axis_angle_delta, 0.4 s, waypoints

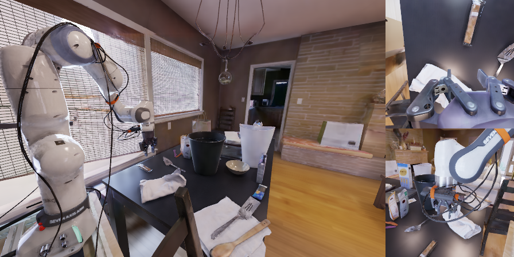R 417 197 173, 0 0 -100, 95 31 0, 60. Camera 25 -601 544, 69 69 -23, 71 -71 1

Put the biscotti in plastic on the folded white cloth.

position: 1.0 10.7 -3.6; rotation: 0.02 0.00 -1.00 13.0; gripper: 7.2
